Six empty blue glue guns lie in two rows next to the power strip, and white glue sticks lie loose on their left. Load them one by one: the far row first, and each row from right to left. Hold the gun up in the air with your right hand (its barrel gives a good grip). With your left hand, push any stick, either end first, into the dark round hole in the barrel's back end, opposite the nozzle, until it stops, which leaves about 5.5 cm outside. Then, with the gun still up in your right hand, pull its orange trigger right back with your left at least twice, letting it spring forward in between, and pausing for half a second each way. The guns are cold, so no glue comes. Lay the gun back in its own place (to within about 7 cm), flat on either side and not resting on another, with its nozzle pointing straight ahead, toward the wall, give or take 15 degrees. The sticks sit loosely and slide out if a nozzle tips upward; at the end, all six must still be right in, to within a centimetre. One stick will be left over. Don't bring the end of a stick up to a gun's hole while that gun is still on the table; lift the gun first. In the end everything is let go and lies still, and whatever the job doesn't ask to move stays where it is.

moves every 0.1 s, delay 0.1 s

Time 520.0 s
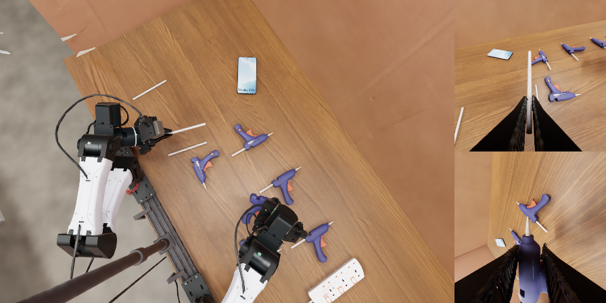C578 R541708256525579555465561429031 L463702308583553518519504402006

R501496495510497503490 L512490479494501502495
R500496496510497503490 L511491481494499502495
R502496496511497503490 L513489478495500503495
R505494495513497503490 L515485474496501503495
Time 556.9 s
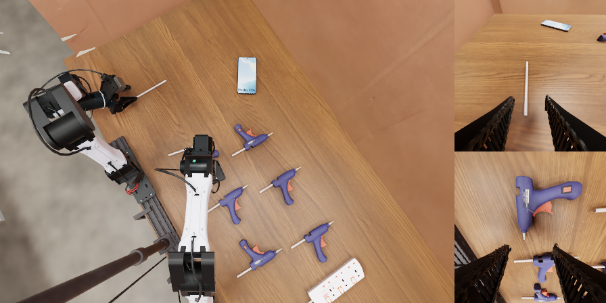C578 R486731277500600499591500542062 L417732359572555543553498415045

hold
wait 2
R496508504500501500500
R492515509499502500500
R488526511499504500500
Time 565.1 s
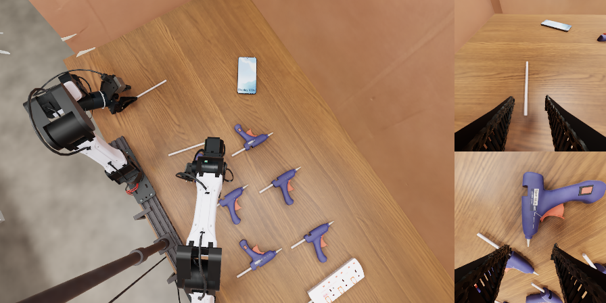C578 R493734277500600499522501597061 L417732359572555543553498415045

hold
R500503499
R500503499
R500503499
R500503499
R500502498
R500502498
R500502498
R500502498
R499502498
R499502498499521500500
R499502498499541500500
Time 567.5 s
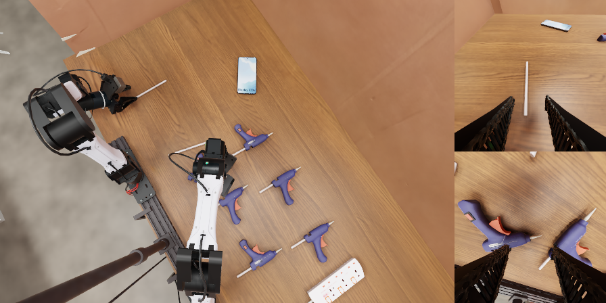C578 R493735276500600497577498436061 L417732359572555543553498415045

R499497501501577500500
R499497501501577500500
R494496503502558497500
R490495503501540495500
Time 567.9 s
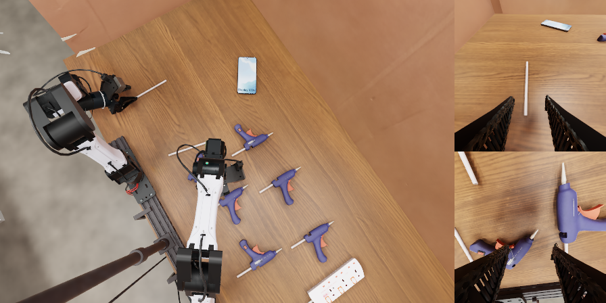C578 R494735276500600497513497401061 L417732359572555543553498415045

R486494505501528492500
R481493507501521489500
R485493509502515490500
R489496510502513490500
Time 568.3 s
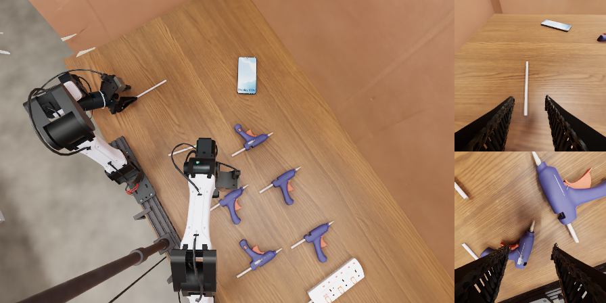C578 R488733276505600496495497400061 L417732359572555543553498415045

R493499508500512490500
R492501508500511490500
R491505507499509491500
R494507505499507493500
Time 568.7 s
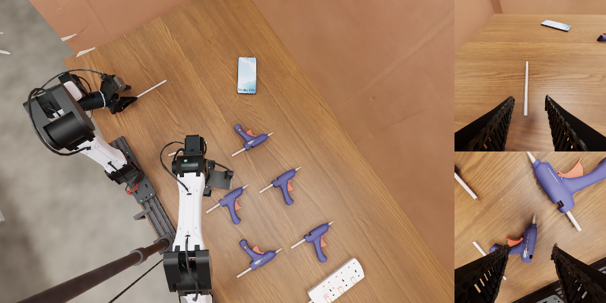C578 R485731277512599496486498401061 L417732359572555543553498415045

R495507505499506493500
R494506506499506493500
R492506506499507492500
R493506506499505493500
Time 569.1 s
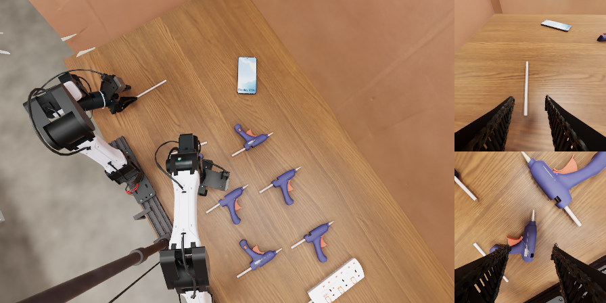C578 R484730278515599495480498402061 L417732359572555543553498415045

R496507505499504495500
R498507505499503496500
R499507504499502496500
R499508504499501497500
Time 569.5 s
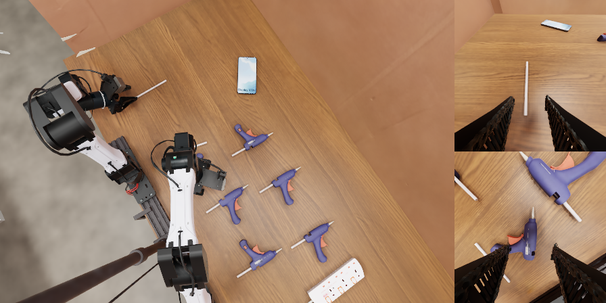C578 R483730278517598495477499403061 L417732359572555543553498415045

R499508503499501497500
R498507502
R498503502
hold
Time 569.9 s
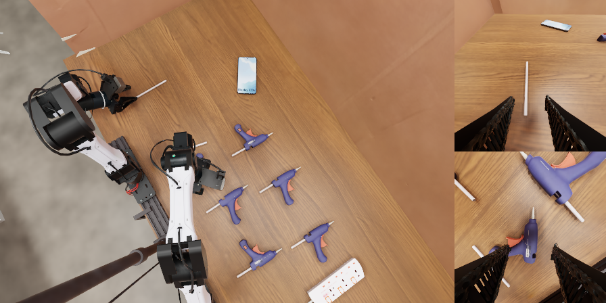C578 R483732279519598493477498403061 L417732359572555543553498415045

hold
hold
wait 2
R506507498501501502500 L502507504503499502500
R511514497501503505500 L505514508505499503500
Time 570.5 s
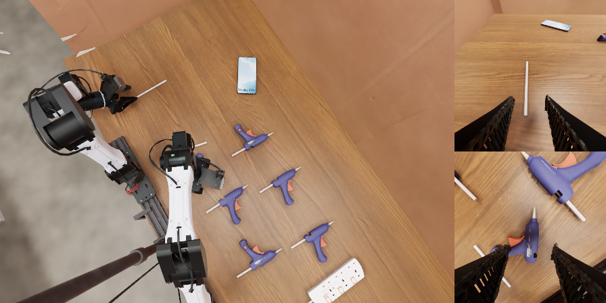C578 R483732279520598494476499403061 L417732360570555545553501415045

R515525493501505508500 L509521507504499502500
R516529489500506511500 L513524503502499501500
R511526489500504509500 L510525499497499498500
R503520492500501507500 L508525494491499495500
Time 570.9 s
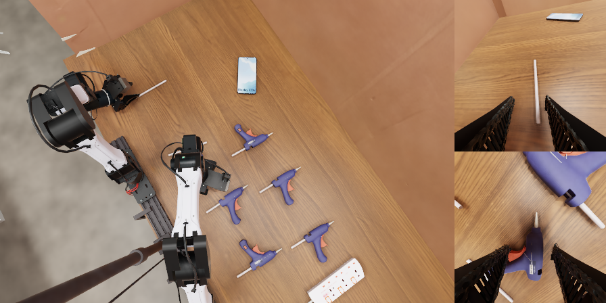C578 R488742279514599495470499405061 L418738364568554550553511416045

R498513494500500505500 L505522494491499495500
R498510494499499504500 L503517496493499496500
R499510493499499503500 L502511499496500498500
R499511493499499503500 L501509501
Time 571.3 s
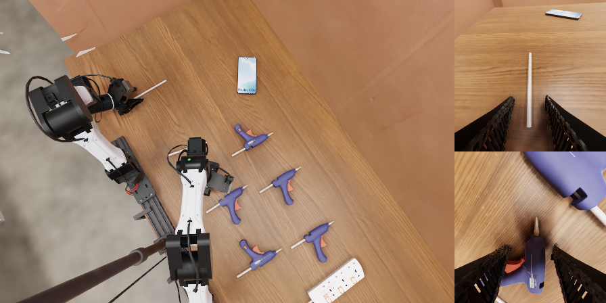C578 R488745279512599497469501405061 L420744362570555545554500416045

R499511492498499503500 L500507502499500500500
R499510493498499503500 L500505503499500500500
R499510493498499503500 L500505503
R499511492498499503500 L500507502
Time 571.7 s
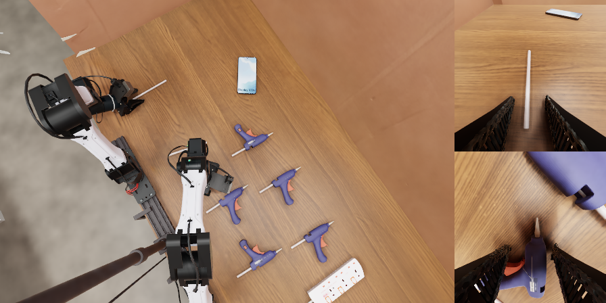C578 R487746279512599497469501405061 L420745362571554545555498416045

R500511492497499503500 L499507502
R500510492497499503500 L499506501
R499509492497499503500 L499507501
R499509492497499503500 L499507500
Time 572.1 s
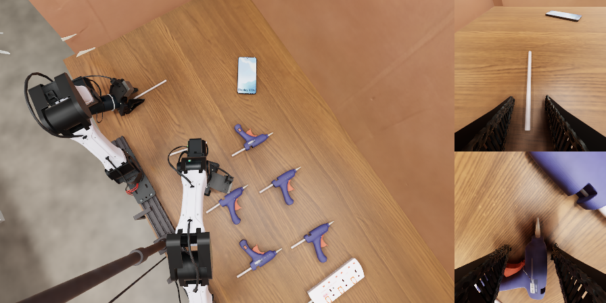C578 R487746279512599498469501405061 L420745362571553545555498416045

R499509492497499503500 L499507500
R499509492497499503500 L499506500
R499509492497499503460 L499506499498500502460
R499509492497499503460 L499506499498500502460
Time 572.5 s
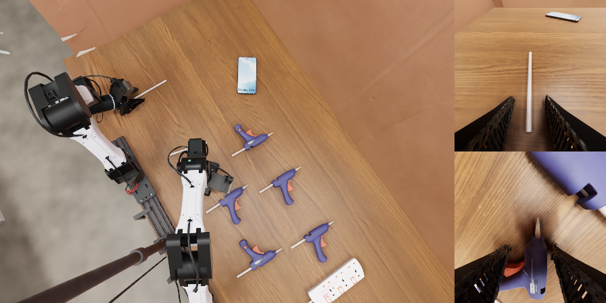C578 R487746280512599498470502405041 L420745363572552545554498416021

R499509491497499503460 L498506499498500502479
R498509490496499503469 L497506499498500503495
R498509490496499502469 L497506499498500503495
R498509490497500502469 L497506499498500503495
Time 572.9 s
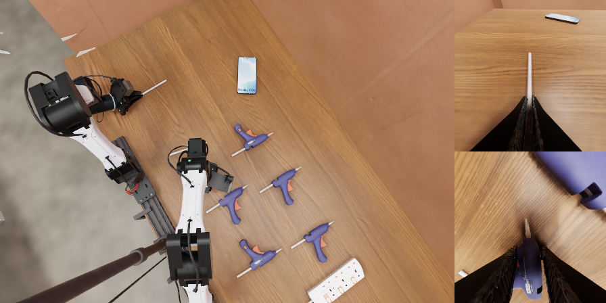C578 R487746280512599499470502405031 L420745363573552545554497416006

R498501491497500503490 L497497499498500503495
R499493489496500502490 L497489498498500503495
R498478491497500502490 L497475499499500503495
R499464494498500502490 L497461500501500503495
R499466504502500502490 L496464504505500504495
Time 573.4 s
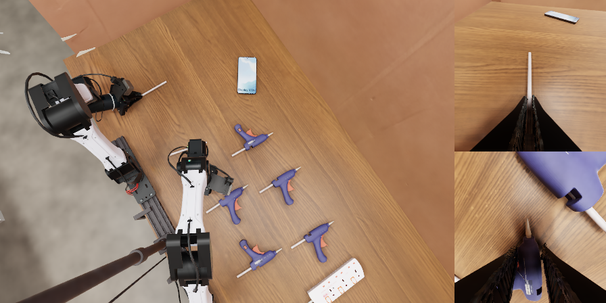C578 R487745274511599489470493405031 L420743360572557540554491417006

R500470514508500502490 L496470509509500502495
R500476513508500501490 L499479507507500499495
R501478510507500501490 L501482505506500498495
R501478510507500501490 L501481505506500497495
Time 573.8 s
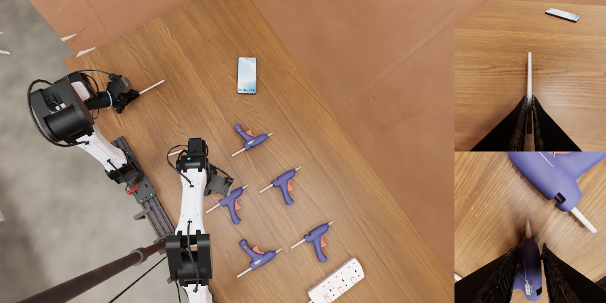C578 R487743275510599489470493405031 L419740361569559541555494416006

R501478510507500501490 L501481505506500497495
R501479510507500501490 L502482505506501497495
R501482508506500500490 L502486505505501497495
R501490504503500500490 L502491503504501498495
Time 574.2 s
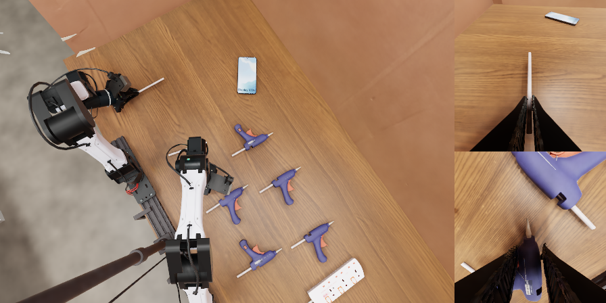C578 R487738277510599495470498404031 L419737363570557543554497416006

L502496501
R501503499 L501498500
R501503499
R500503499
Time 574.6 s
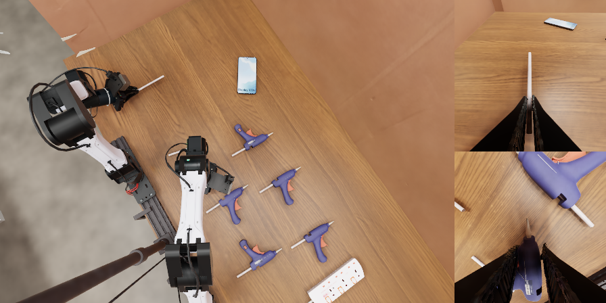C578 R487736278510599496470499404031 L420735363571555544554498416006

R500503499
R500503499
R500503499
R500503499
R500503499
R500503499
R505491498503500500490 L504492494499501500495
R510480496506500500490 L508483489499502500495
R522473491511501500490 L514479481501504501495
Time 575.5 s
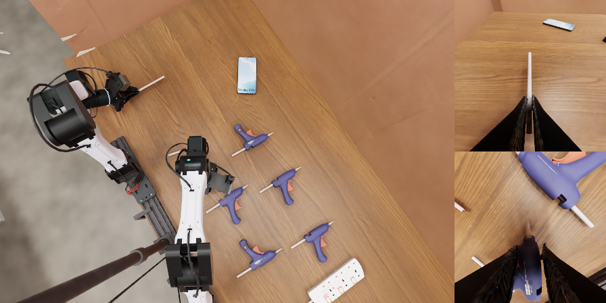C578 R489735277509600498470501405031 L421731361572555543553497415006

R530469489516501500490 L519481475502506501495
R533471486516500499490 L523487469500507500495
R533477483514499499490 L527491465499508500495
R532481482514498500490 L527491465500509500495
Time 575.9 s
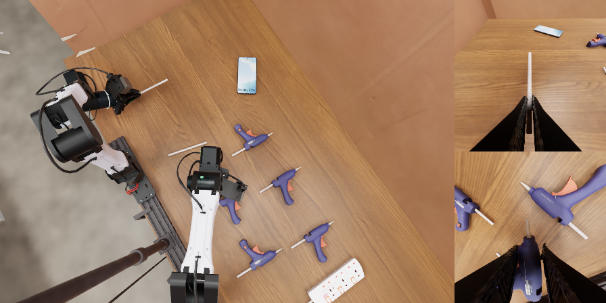C578 R499726275511598516467519407031 L427725353574555539548498412006

R533482482514498500490 L528490464500509500495
R520488486509498500490 L518496475500506500495
R518487487509497500490 L518496475500506500495
R522488487512497501490 L522495470498507499495
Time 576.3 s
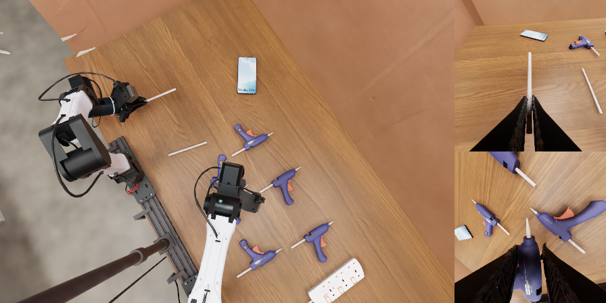C578 R509720271512595530467532411031 L434720345576555534541500409006

R528484484514498501490 L527492464498508499495
R520487488510498500490 L518497476499506499495
R517487489511497500490 L517497476499505499495
R520489489512496501490 L521496470497506499495
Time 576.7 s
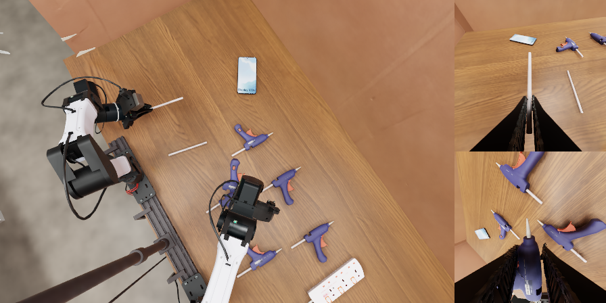C578 R521715267513589544466546418031 L441716335578555528534500406006

R526485485515497501490 L526492464497508499495
R529481485516497501490 L526491465497508499495
R526481486517496501490 L526492465496507498495
R525482488517495501490 L525492464495506498495
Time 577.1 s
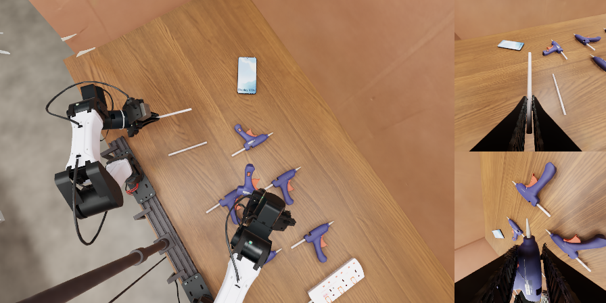C578 R534708262516579559464560428031 L450710324580555521523505403006

R523483488517495502490 L525492464494505498495
R522483489517494502490 L525492465493505498495
R521482490517494502490 L525492465491504498495
R508488495513494501490 L516498476489501499495
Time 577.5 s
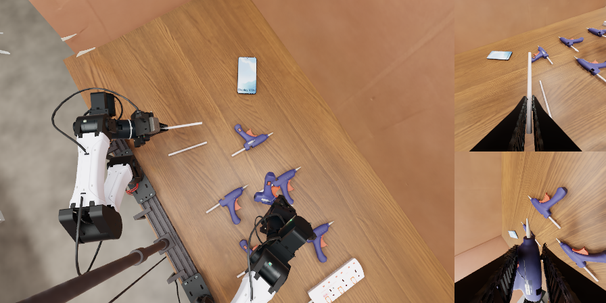C578 R547702258517569571464571440031 L459703312583554515512509401006

R503490497510494501490 L514500477487499500495
R503491496509494502490 L516499476489500501495
R510488495510495501490 L520496470490502502495
R507490498508496500490 L512502481488497503495
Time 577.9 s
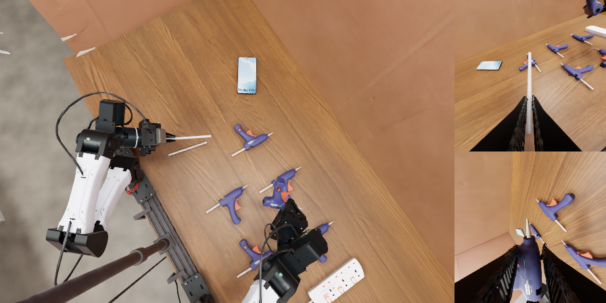C578 R550700255516564576464575444031 L465699304585551507502511401006

R500494503506495501490 L511505484486495504495
R496497505504496501490 L514502483489495505495
R497498504503497501490 L518500476490497505495
R498499504503497500490 L518500479490494507495
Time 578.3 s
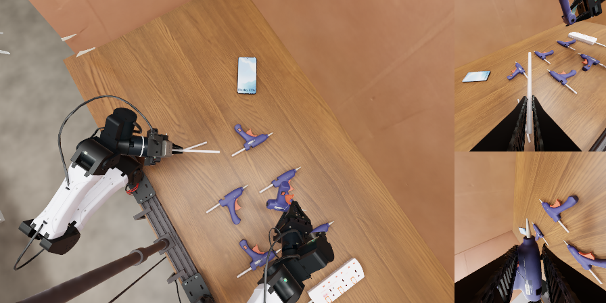C578 R551699255514561578465577446031 L472695292586550495490507401006

R498499504502497500490 L519499485491491507495
R498501502 L522495489494490506495
R498502501 L516496503496487505495
R499503501 L519493502498488505495
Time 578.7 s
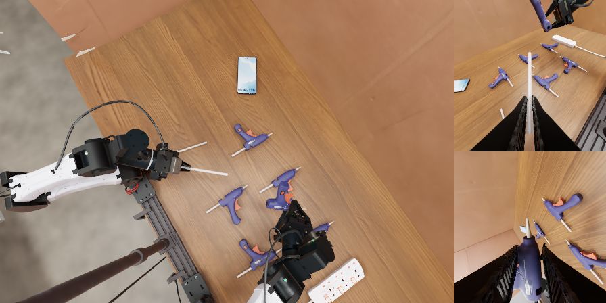C578 R550698256513559580467578447031 L477694281583553485483500402006

R500503500 L523489495500492503495
R500503500 L528484485500496502495
L529487486500496502495
L529489488500495501495
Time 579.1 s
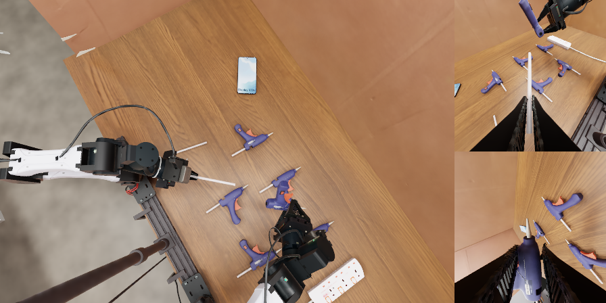C578 R550698256512559580466578447031 L484690274581555481479499402006

L526492490501495500495
L523493493501495500495
L518494498501495500495
L517495499501495499495
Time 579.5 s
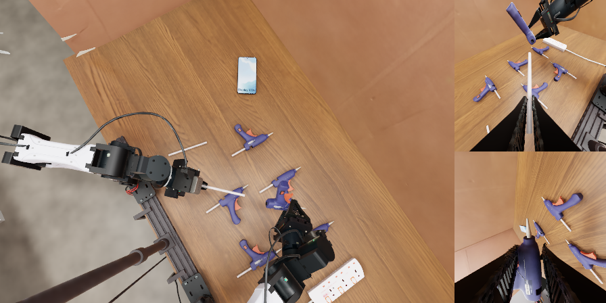C578 R550698256512559580466578447031 L490689268580556480477498403006

L516496499501496499495
L515496499501496499495
L514497499501496499495
L514496499501496499495
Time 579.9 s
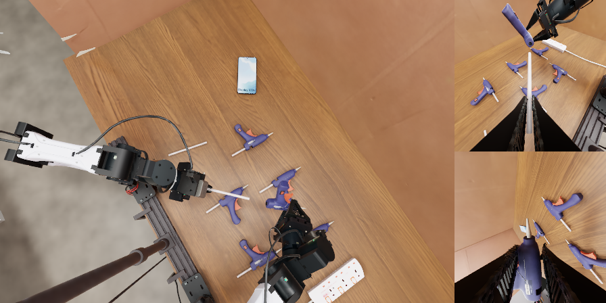C578 R550698256512559580466578447031 L492689266580556479476499403006

L514496500501496499495
L514497500501496499495
L512496501501496499495
L510496502500495499495
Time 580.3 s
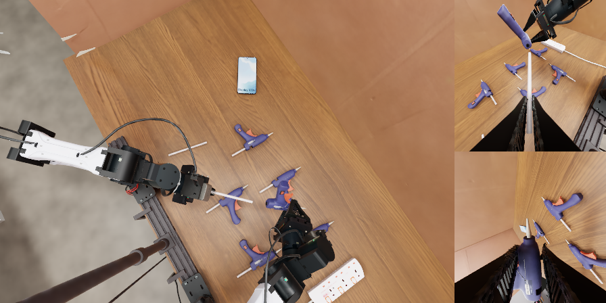C578 R550698256512559580466578447031 L494689264580557478475499403006

L509495504500495498495
L508495505500495498495
L507496505501495499495
L507497505501495499495
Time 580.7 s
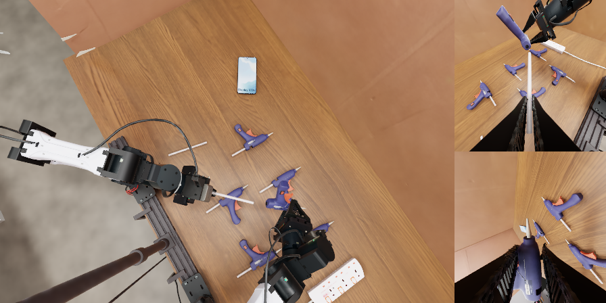C578 R550698256512559580466578447031 L495689264580556479476499403006

L506497504501496499495
L504498503
L502498502
hold
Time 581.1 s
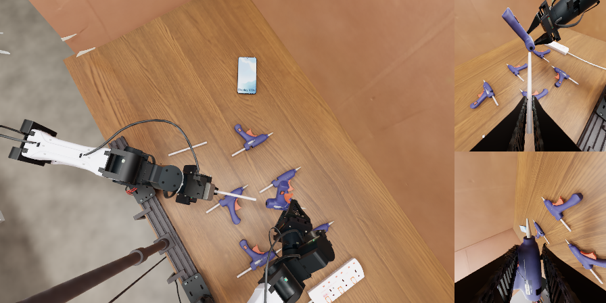C578 R550698256512559580466578447031 L497688266581556482479500402006

hold
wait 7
L505499495499498500495
L510499491499497499495
L512500491500495499495
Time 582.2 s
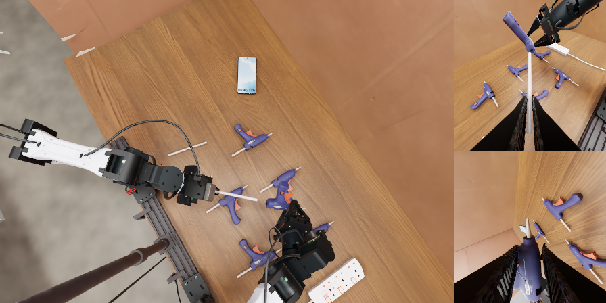C578 R550698256512560579466578447031 L498687263582554482479499402006

L507502497500495500495
L506501500501494500495
L506498500500495499495
L507498498500495499495
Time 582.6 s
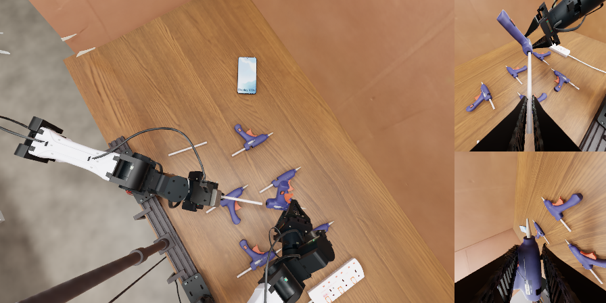C578 R550698256512560579466578447031 L501688261582555485482500402006

L507500499500495500495
L507500498500495500495
L507499498501495499495
L504499500501497499495
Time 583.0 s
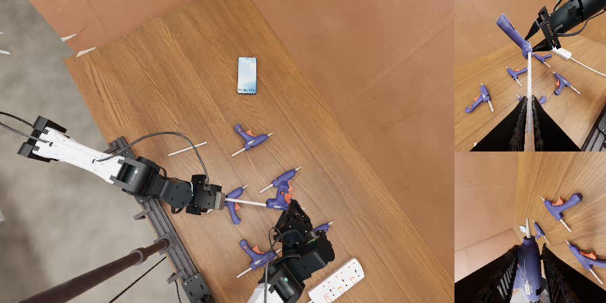C578 R550698256512560579466578447031 L504688259583555487485499401006

L502500503
L501500503
L500500503
L500500503
L500500503
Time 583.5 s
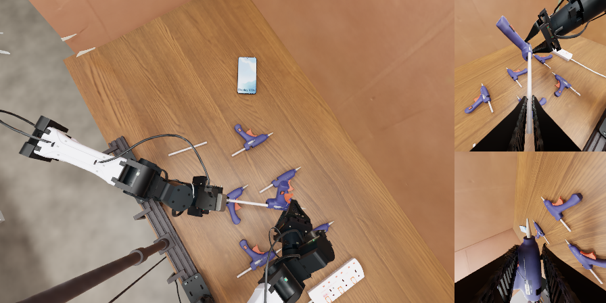C578 R550698256512560579466578447031 L504688259583554488486500401006

L500500502
hold
hold
hold
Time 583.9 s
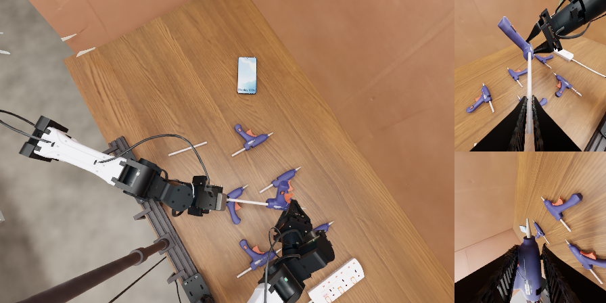C578 R550698256512560579466578447031 L504688260583554489487500401006

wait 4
L499501501
L497501502499499500495
L497501502
L497501502
L498502502
L498502501
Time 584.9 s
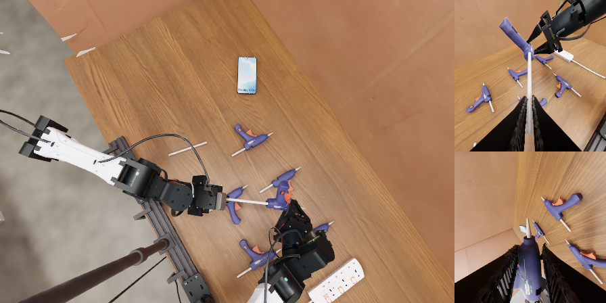C578 R550698256512560579466578447031 L504687260584553489488499401006

L498502501
L498502501
L498503501
L498504501
L499505501
L499505501
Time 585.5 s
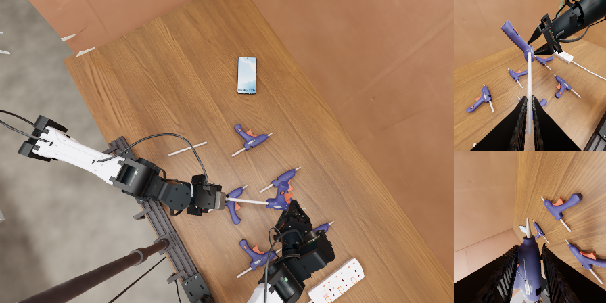C578 R550698256512560579466578447031 L504687260584553489488499401006

L499505500
L499505500
L499505500
L499503500
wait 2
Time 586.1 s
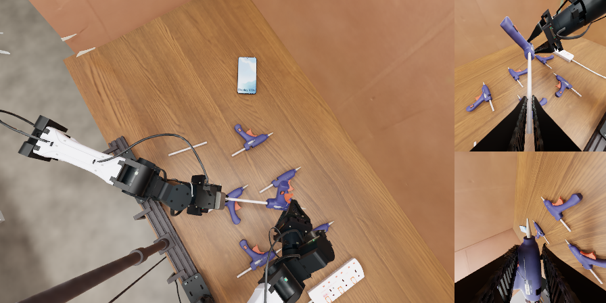C578 R550698256512560579466578447031 L503688260584554489488499401006

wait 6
L501502500501501501495
L502505500502501501495
L502507498502501502495
L503510497503501503495
L504511498503501503495
L504511498503501503495
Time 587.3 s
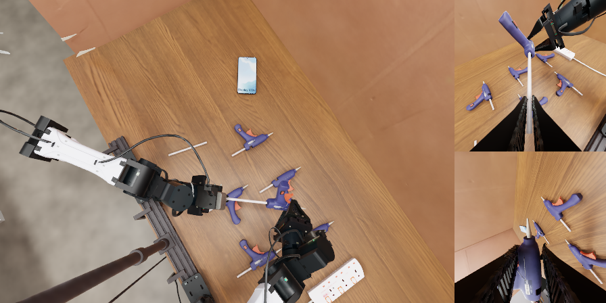C578 R550698256512560579466578447031 L504690260582556490488500401006

L504510498502501503495
L504512498502501504495
R499498501 L504510498502501503495
R499497501 L503508498502501503495
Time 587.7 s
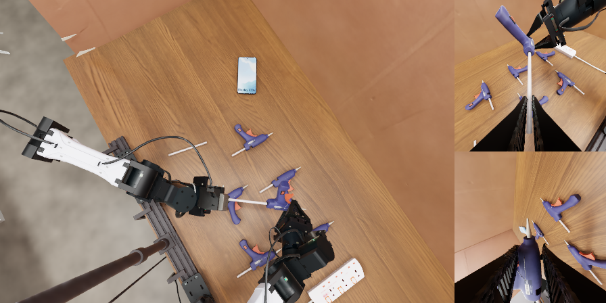C578 R550699256513561579466577446031 L504691260581557490488501401006

R498496501 L505499499503501507495
R498496501 L508492499503501511495
R499496501 L511482497502501512495
R499496501 L514482497501501511495
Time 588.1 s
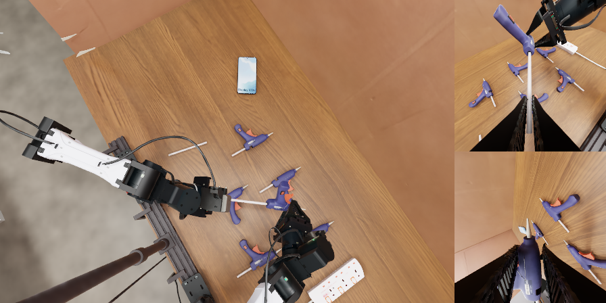C578 R550700255513561578466577446031 L505689260574567493487503401006

R499496502 L513489497500501508495
R499496502 L511493497499501503495
R500496501 L507495498
R500496501 L506496498
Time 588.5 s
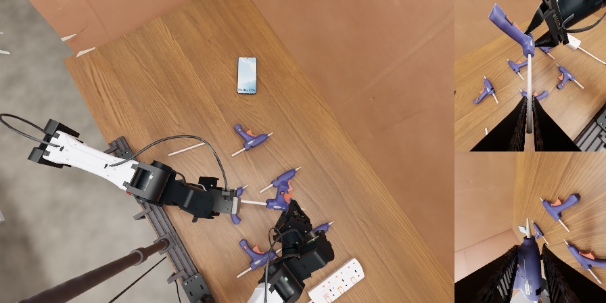C578 R550699256512560579466577446031 L507688259571570493487503401006

R500497501 L506496498
R500497501 L505496498
R501497500 L504496498
R501497500 L503496498
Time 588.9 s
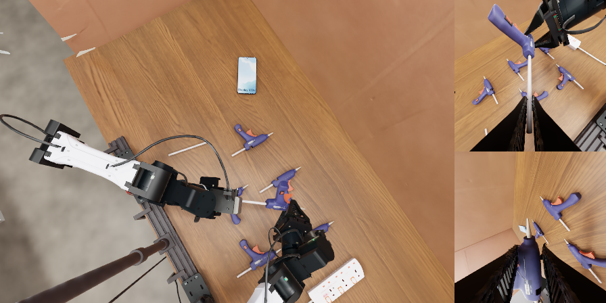C578 R550699256511560579466577446031 L508687259570571493487503401006

R502498500 L502496499
R502498500 L501496499
R502498500 L500496499
R502498500 L500497499
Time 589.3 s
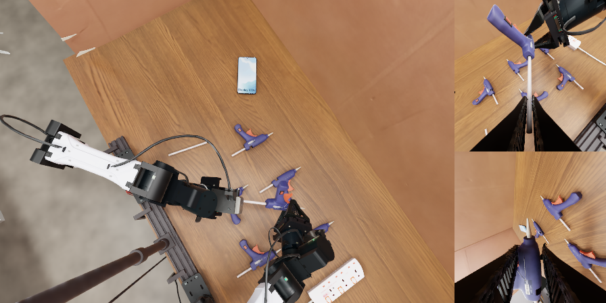C578 R550699256511560579466577447031 L508687259570571493487503401006

R502498499 L500498500
R502498499 L500498500
R502498500 L500498500
R502498500
R502498500
R502498500
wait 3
